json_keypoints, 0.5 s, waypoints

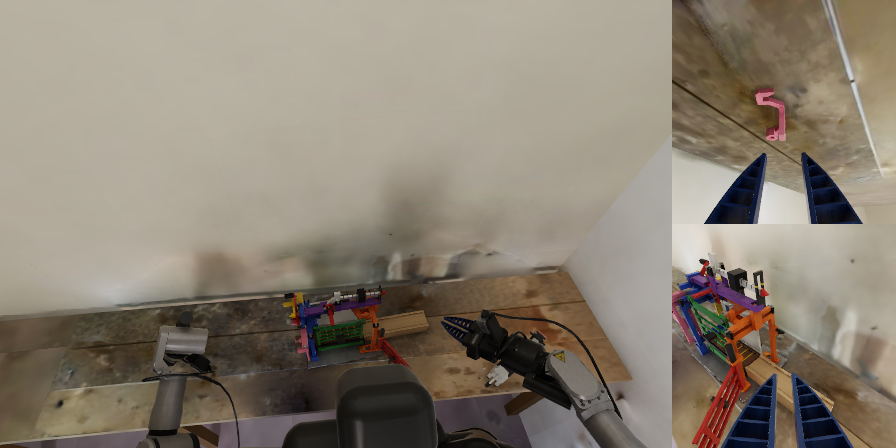R 329 -280 270, 67 67 -32, 70 -71 0, 12. L 407 567 72, 24 44 -86, -87 48 0, 29. Camera -65 41 1203, 65 -4 -76, -9 -100 -3
{"right": {"points": [248.2, -360.0, 308.8, 317.5, -268.6, 270.1, 340.1, -291.4, 270.0]}, "left": {"points": [378.2, 514.4, 175.8, 385.5, 579.4, 72.2, 428.7, 555.4, 72.0]}}

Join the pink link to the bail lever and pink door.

{"right": {"points": [248.2, -359.8, 308.9, 317.7, -268.7, 270.0, 339.9, -291.1, 269.9]}, "left": {"points": [390.8, 533.2, 136.9, 398.3, 598.0, 33.2, 441.8, 574.0, 33.3]}}
